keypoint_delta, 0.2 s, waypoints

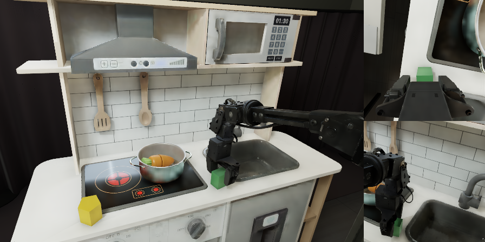R 103 321 464, -1 100 0, -55 0 83, 48. Camera 351, 1 38 93, 100 -3 0

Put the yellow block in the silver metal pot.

R498498500503499495498499503
